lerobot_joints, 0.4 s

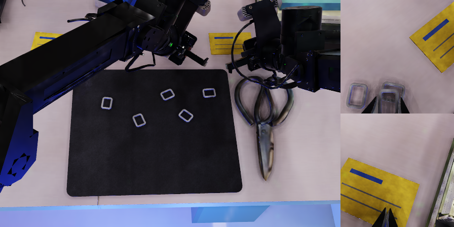R joints 4 117 66 9 -12 -12, 507 -222 13, 67 28 -69, 38 -93 0, 0. L joints -37 146 125 -30 0 3, 508 -82 23, 46 -39 -80, -64 -77 0, 19. Camera 4 -7 703, 46 -7 -89, -4 -100 5
{"right_j1.pos": 4.5, "right_j2.pos": 117.1, "right_j3.pos": 66.2, "right_j4.pos": 8.6, "right_j5.pos": -12.1, "right_j6.pos": -12.5, "right_grip.pos": 0, "left_j1.pos": -36.7, "left_j2.pos": 146.1, "left_j3.pos": 125.0, "left_j4.pos": -29.6, "left_j5.pos": -0.2, "left_j6.pos": 3.2, "left_grip.pos": 21}

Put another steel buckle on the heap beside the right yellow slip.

{"right_j1.pos": 4.7, "right_j2.pos": 117.5, "right_j3.pos": 65.9, "right_j4.pos": 7.2, "right_j5.pos": -11.4, "right_j6.pos": -12.2, "right_grip.pos": 0, "left_j1.pos": -35.7, "left_j2.pos": 149.8, "left_j3.pos": 130.6, "left_j4.pos": -31.4, "left_j5.pos": 3.4, "left_j6.pos": 7.8, "left_grip.pos": 0}
